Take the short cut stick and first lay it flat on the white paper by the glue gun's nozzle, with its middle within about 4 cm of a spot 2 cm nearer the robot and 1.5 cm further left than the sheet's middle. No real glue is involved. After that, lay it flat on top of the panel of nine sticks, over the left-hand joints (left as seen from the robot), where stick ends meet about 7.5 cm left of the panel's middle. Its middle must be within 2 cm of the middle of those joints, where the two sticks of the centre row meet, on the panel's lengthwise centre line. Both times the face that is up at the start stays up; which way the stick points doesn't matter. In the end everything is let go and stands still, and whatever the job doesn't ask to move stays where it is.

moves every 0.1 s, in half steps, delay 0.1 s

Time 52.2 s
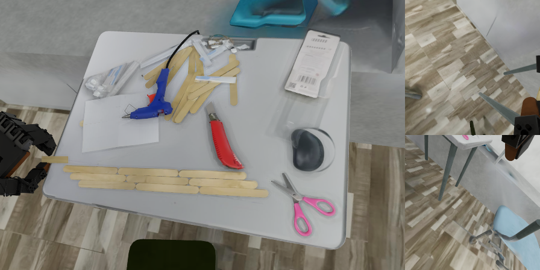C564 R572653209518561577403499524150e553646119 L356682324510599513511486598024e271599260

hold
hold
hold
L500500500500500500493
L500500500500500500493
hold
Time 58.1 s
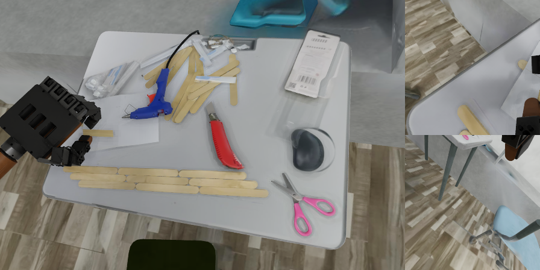C564 R572653209518561577403499524150e553646119 L388676337496599514512487598017e291604263

L509500502
L507500503500500502500
L507502503
L507502503
L504500501
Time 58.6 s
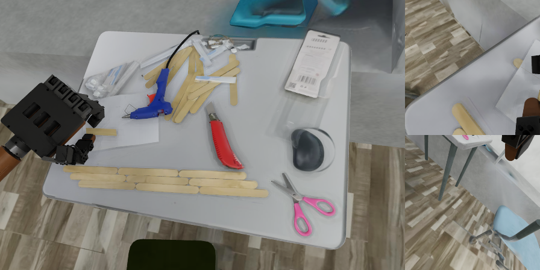C564 R572653209518561577403499524150e553646119 L390676338495599514512487598017e293605263

L504500501
hold
L500502500
L500504500
L500504500
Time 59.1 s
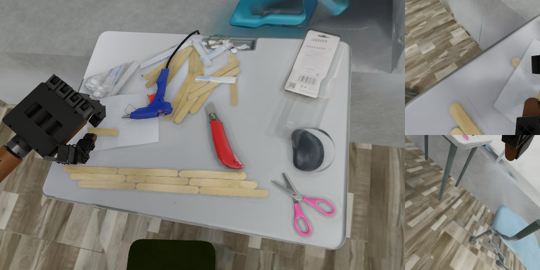C564 R572653209518561577403499524150e553646119 L390676338495599514512487598017e294605263

L500504500
L500506500
L500506500
L500504500
L500504500
